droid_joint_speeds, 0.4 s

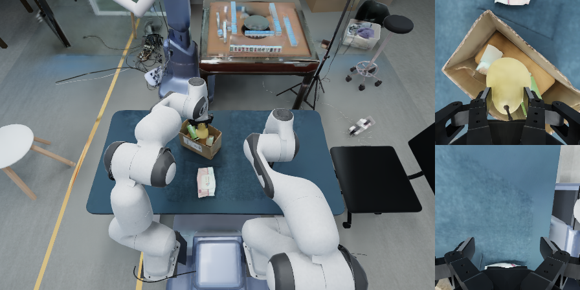R joints 1 -41 -1 -153 0 112 44, 327 -251 304, 0 1 -100, -100 -1 0, 85. L joints -18 15 -1 -109 0 124 106, 581 53 215, 0 0 -100, -17 99 0, 41. Camera -149 -33 1235, 51 0 -86, -1 -100 0

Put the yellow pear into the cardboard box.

[0.00, 0.00, 0.00, 0.00, 0.00, 0.00, 0.00, 0.00, 0.00, -0.01, 0.00, -0.08, 0.00, 0.07, 0.00, 0.76]
